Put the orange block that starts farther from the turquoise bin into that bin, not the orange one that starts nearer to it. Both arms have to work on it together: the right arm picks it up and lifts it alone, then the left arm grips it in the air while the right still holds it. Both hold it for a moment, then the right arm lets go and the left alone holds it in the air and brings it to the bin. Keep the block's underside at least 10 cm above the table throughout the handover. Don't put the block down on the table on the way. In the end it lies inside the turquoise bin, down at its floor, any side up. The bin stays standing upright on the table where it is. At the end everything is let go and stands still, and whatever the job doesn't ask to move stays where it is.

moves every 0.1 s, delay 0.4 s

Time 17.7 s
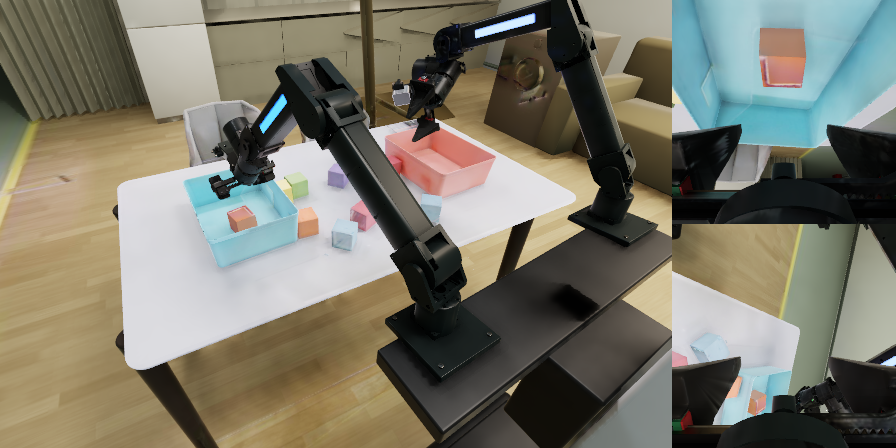C539 R550586448446551433468414460083 L440631447457575550424500435084

done
